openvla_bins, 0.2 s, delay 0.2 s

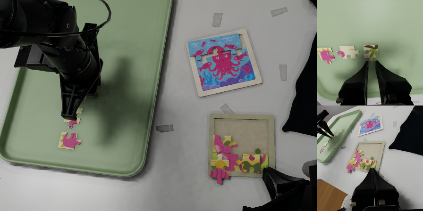R 172 109 684, -33 -41 85, 94 -14 31, 0. L -117 -32 778, 12 35 93, 18 -93 33, 15. Camera 709, -14 -36 -92

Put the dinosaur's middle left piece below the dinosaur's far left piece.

128 129 128 128 128 128 0 146 129 115 142 150 183 116
